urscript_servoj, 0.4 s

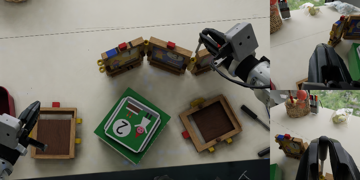R joints -57 -72 23 1 76 39 16, 395 -151 262, 78 57 -26, 59 -81 0, 12. L joints 12 49 40 -36 -59 39 -23, 278 216 197, 87 -44 -21, -45 -89 1, 0. Camera 85 14 946, 28 -2 -96, -6 -100 0
servoj([-0.9931, -1.2488, 0.4017, 0.0132, 1.3347, 0.6800, 0.2775]) # right
rq_move(216) # right
servoj([0.2024, 0.8496, 0.6969, -0.6332, -1.0251, 0.6865, -0.4060]) # left
rq_move(255) # left

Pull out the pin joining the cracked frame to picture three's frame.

servoj([-0.9562, -1.2409, 0.4105, 0.0045, 1.3096, 0.6429, 0.2794]) # right
rq_move(255) # right
